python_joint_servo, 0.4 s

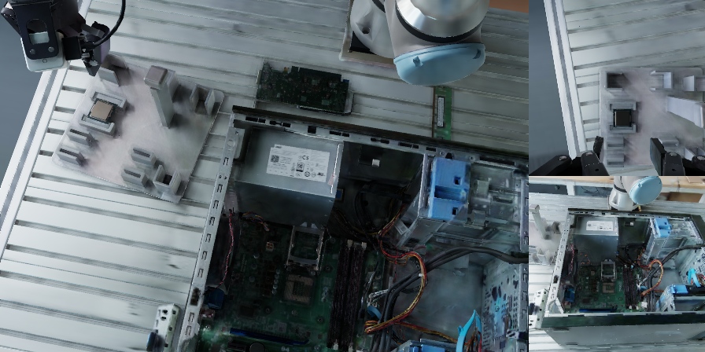R joints 16 -84 109 -115 -90 -65, 262 -443 172, 0 0 -100, 16 99 0, 52. Camera 667 -99 896, -37 -7 -93, -19 98 0
arm.servo_j([0.271, -1.468, 1.908, -2.004, -1.575, -1.133])
arm.gripper.move(0.052)

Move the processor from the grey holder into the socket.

arm.servo_j([0.267, -1.313, 2.046, -2.297, -1.575, -1.138])
